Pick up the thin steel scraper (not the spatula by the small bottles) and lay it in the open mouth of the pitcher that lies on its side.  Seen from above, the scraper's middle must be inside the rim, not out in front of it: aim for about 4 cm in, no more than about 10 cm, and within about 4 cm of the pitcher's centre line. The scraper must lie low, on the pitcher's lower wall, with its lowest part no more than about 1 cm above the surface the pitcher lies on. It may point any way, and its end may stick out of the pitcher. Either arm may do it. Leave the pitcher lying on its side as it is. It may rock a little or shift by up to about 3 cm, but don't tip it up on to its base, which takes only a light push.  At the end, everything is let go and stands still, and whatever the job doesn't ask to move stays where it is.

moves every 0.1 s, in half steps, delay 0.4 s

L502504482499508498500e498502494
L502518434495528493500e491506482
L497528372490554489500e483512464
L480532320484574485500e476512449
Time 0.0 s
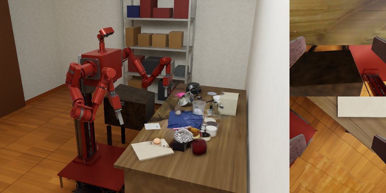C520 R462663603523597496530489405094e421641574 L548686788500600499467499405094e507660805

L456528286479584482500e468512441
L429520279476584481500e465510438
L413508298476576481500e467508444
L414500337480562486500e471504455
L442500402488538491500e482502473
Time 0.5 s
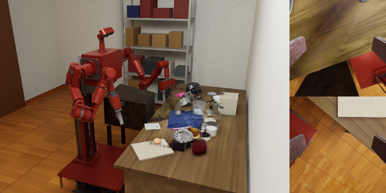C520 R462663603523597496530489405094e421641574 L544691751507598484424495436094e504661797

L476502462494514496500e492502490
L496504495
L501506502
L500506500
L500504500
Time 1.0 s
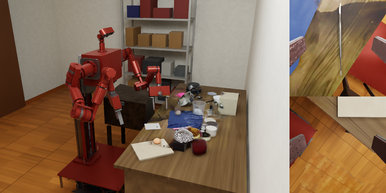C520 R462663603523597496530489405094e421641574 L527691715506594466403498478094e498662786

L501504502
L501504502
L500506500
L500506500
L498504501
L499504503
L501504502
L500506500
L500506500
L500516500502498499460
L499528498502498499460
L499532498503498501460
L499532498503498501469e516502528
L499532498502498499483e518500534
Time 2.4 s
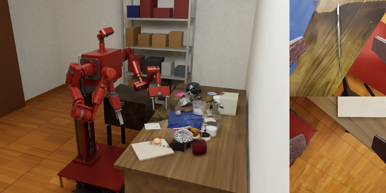C520 R462663603523597496530489405094e421641574 L527692716506594466403498477079e498663787

L501528502
L501528502
L500530500
L498528501
L498524501e510500522
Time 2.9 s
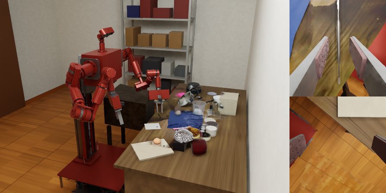C520 R462663603523597496530489405094e421641574 L527698715506594467403498476028e499664791

L499516503e516496522
L501512504
L501508502500498500472
L500506500500500500472
L498506501502500499487
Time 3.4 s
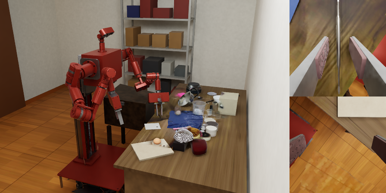C520 R462663603523597496530489405094e421641574 L527704715506594467403498476028e499665793

L499506503
L499506503
L500506500
L500494500
L498478501
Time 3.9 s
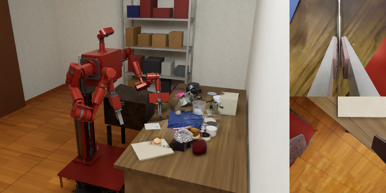C520 R462663603523597496530489405094e421641574 L527704715506594467403498476005e500664794

L501474502
L500482500e517488507
L500482500e520486508
L501478502
L500474500
L500482500
L500482500
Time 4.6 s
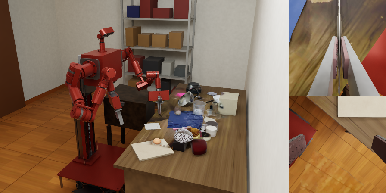C520 R462663603523597496530489405094e421641574 L527699715506594468403498476005e503662793

L500478500
L500474500e520482501
L500482500e519484506
L503494501
hold
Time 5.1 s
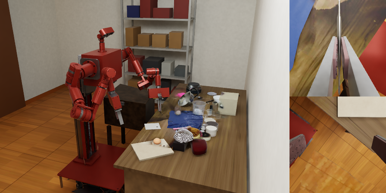C520 R462663603523597496530489405094e421641574 L527693715506595468403498476005e505659792

hold
hold
hold
L515496505497492499496e497504503
L554486525494474496496e490512508
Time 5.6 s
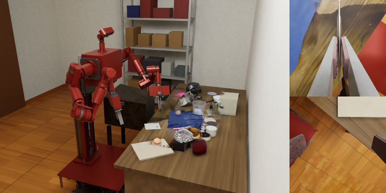C520 R462663603523597496530489405094e421641574 L527690715506594468403498476005e507657793

L600476560491448493496e481520513
L630474602491426493496e474528516
L639480650492410494496e468532518
L621494690494400496496e464534519
L587506713497400499496e462532518
L547514708501410502496e465528515
L514518671501428504496e472520512
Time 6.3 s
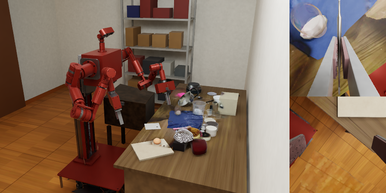C520 R462663603523597496530489405094e421641574 L554684736529591471429500430005e503662795

L500514606501456504496e482512509
L497506539501484502496e492504503
L500500506
hold
hold
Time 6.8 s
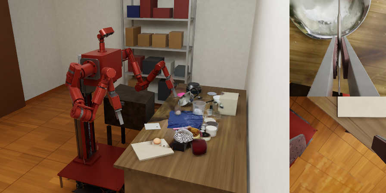C520 R462663603523597496530489405094e421641574 L566687783540592497493500400005e496668799

hold
L508508499
L516518498
L520520497
L520520497
L518518498
L516516498
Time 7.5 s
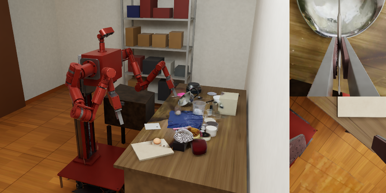C520 R462663603523597496530489405094e421641574 L568688782540592497494499400005e495668799

L515514499
L513514500
L513514500
L512512498
L510510499
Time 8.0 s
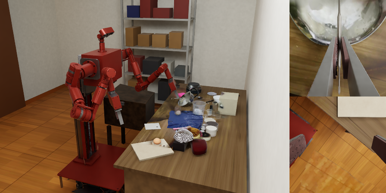C520 R462663603523597496530489405094e421641574 L572693782540592497494499400005e495669801

L510510499
L508510499
L506508500
L506506500
L504504499
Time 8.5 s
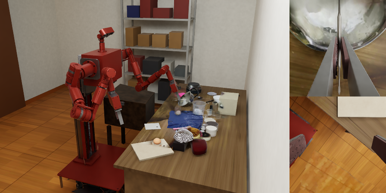C520 R462663603523597496530489405094e421641574 L575696782540592497494500400005e495669801

L504504499
L504506501e502500512
L504506501e502500512
L504504501
L504504499
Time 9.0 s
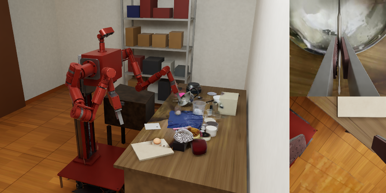C520 R462663603523597496530489405094e421641574 L576698781540592497494500400005e495669802

L504504499
L504504499
L502504499
L502504499
L504504501
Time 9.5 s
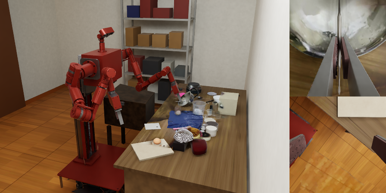C520 R462663603523597496530489405094e421641574 L578699782540592497494499400005e496669803

hold
L502502499
L502504499
L502504499
L502504499
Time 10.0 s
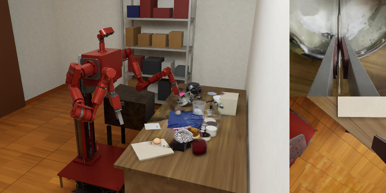C520 R462663603523597496530489405094e421641574 L578700781540592497494499400005e496669803

L502504499
hold
hold
hold
hold
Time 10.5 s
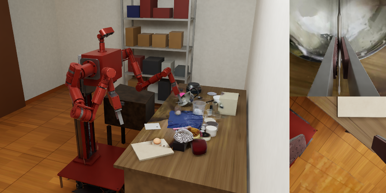C520 R462663603523597496530489405094e421641574 L579701781540592497494499400005e496669803

L500500500500500500514
L500500500500498500514
L500500500500498500509
hold
hold
hold
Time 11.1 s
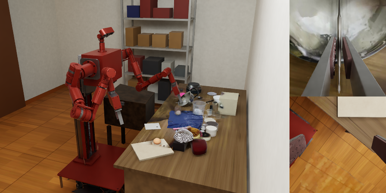C520 R462663603523597496530489405094e421641574 L579701781540592497494499400018e496669803

L494490500500500500505
L488480502500500500505
L485474501
L487478500
L489478500500502500524
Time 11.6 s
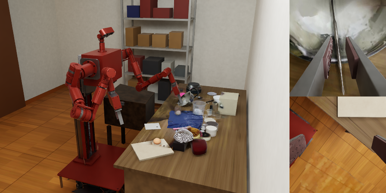C520 R462663603523597496530489405094e421641574 L579701781540592497495499400021e496668803

L487476500500502500524
L485476501499500498510
L487478500
L487478500500500500524
L485476501501500502524
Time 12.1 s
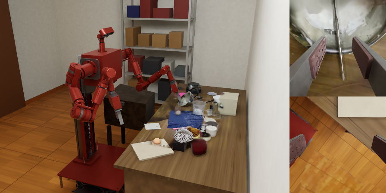C520 R462663603523597496530489405094e421641574 L575695782540592497495499400046e496668802

L485474501500500500510
L487476498
L491486499
L498496501
hold
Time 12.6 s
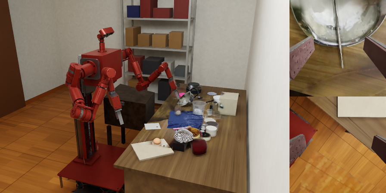C520 R462663603523597496530489405094e421641574 L571689782540592497495499400070e497667801

hold
hold
hold
hold
hold
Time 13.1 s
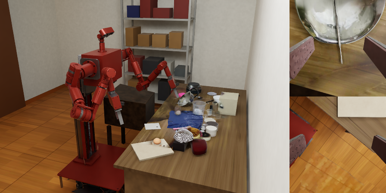C520 R462663603523597496530489405094e421641574 L570687782540592497495499400070e498667800

hold
hold
hold
hold
hold
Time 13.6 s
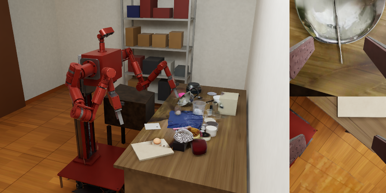C520 R462663603523597496530489405094e421641574 L570687782540592497495499400070e498667800

hold
hold
hold
hold
hold
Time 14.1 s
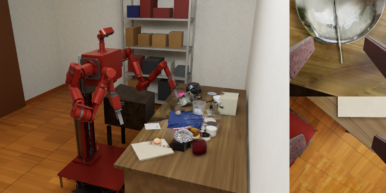C520 R462663603523597496530489405094e421641574 L570687782540592497495499400070e498667800

done
